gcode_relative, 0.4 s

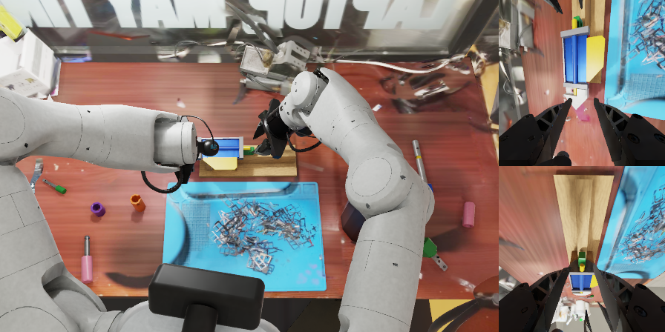R 520 14 104, -8 49 -87, -98 -18 -1, 44. L 459 164 130, 38 5 -92, -91 -18 -39, 43. Camera 0 -62 1121, 41 7 -91, 17 -98 0

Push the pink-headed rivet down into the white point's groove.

T1 G91 G1 X-0.7 Y0.9 Z-1.1 A0.0 B0.0 C0.0 S44.3
T2 G91 G1 X-3.0 Y16.0 Z-2.9 A1.1 B1.5 C1.5 S43.8
